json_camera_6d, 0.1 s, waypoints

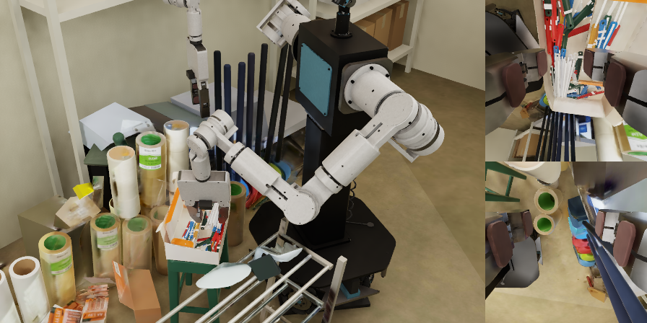R -169 -216 2254, 2 82 57, -32 -54 78, 101. L -109 191 1893, 4 53 85, -100 -5 8, 67. Camera 1755, 0 -83 -56
{"right": {"position": [-0.169, -0.216, 2.254], "rotation": [-0.948, 0.196, -0.251, -0.318, -0.538, 0.781], "gripper": 0.101}, "left": {"position": [-0.109, 0.191, 1.893], "rotation": [-0.082, 0.847, -0.524, -0.996, -0.048, 0.078], "gripper": 0.067}}

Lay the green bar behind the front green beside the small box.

{"right": {"position": [-0.169, -0.216, 2.254], "rotation": [-0.948, 0.197, -0.251, -0.318, -0.538, 0.781], "gripper": 0.101}, "left": {"position": [-0.092, 0.190, 1.897], "rotation": [-0.046, 0.806, -0.590, -0.995, 0.017, 0.102], "gripper": 0.071}}
